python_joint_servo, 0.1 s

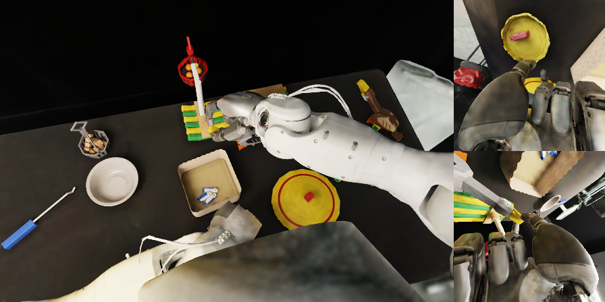R joints 76 -31 5 77 -85 4 -16, 546 -1 114, 2 51 -86, -100 5 0, 13, tips -50 -80 196, -48 -102 197, -28 -75 100, -8 -78 94, 10 -86 82. L joints 53 -37 7 119 -120 34 -36, 287 -23 59, -2 0 -100, 89 -46 -2, 19, tips -45 81 194, -44 109 193, -26 77 97, -6 80 93, 13 86 84. Camera 180 34 788, 41 -8 -91, -20 -98 0
right.servo_j([1.319, -0.543, 0.093, 1.345, -1.490, 0.076, -0.284])
right.gripper.move(0.013)
right.move_thumb(-0.050, -0.080, 0.196)
right.move_index(-0.048, -0.102, 0.197)
right.move_middle(-0.028, -0.075, 0.100)
right.move_ring(-0.008, -0.078, 0.094)
right.move_little(0.010, -0.086, 0.082)
left.servo_j([0.931, -0.640, 0.129, 2.073, -2.096, 0.601, -0.625])
left.gripper.move(0.019)
left.move_thumb(-0.045, 0.081, 0.194)
left.move_index(-0.044, 0.109, 0.193)
left.move_middle(-0.026, 0.077, 0.097)
left.move_ring(-0.006, 0.080, 0.093)
left.move_little(0.013, 0.086, 0.084)

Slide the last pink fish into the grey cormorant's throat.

right.servo_j([1.255, -0.577, 0.132, 1.319, -1.449, -0.014, -0.145])
right.gripper.move(0.000)
left.gripper.move(0.022)
left.move_thumb(-0.045, 0.082, 0.193)
